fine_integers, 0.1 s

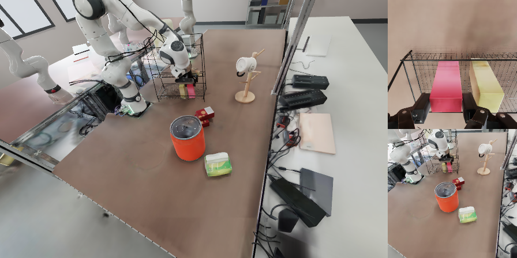R 383 243 143, -9 39 -92, -97 -26 -2, 46. Camera 851 -610 748, -33 56 -76, 91 39 -11
38291,24279,14308,-22614,17271,4544,4639

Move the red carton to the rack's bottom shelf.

38235,24964,13658,-22847,17488,4521,620
